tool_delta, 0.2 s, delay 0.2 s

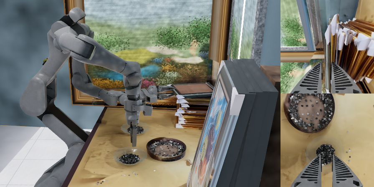R -35 809 1491, 0 100 -1, 17 0 -98, 35. L 209 708 1984, 94 -1 35, 1 100 1, 28. Camera 924, 0 34 94, 100 0 0

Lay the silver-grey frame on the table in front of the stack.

R500500500500500500501 L501497503526500494485
